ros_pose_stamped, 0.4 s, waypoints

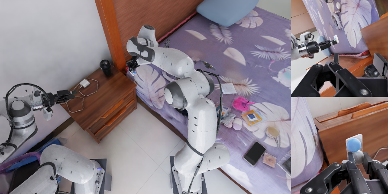R 641 28 209, -11 36 -93, -47 80 37, 23. L 386 356 303, 45 -80 -40, 12 50 -86, 66. Camera -141 -49 1135, 51 -1 -86, -3 -100 -1
right_pose: {position: {x: 0.6407, y: 0.0280, z: 0.2086}, orientation: {x: 0.250, y: -0.949, z: -0.191, w: 0.009}}
right_gripper: {position: 0.0226}
left_pose: {position: {x: 0.3856, y: 0.3563, z: 0.3033}, orientation: {x: -0.065, y: 0.835, z: -0.496, w: 0.229}}
left_gripper: {position: 0.0664}

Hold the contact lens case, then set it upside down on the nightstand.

right_pose: {position: {x: 0.5429, y: 0.1603, z: 0.2608}, orientation: {x: 0.171, y: -0.901, z: -0.389, w: 0.089}}
right_gripper: {position: 0.0003}
left_pose: {position: {x: 0.4116, y: 0.3589, z: 0.2712}, orientation: {x: -0.084, y: 0.682, z: -0.701, w: 0.193}}
left_gripper: {position: 0.0606}
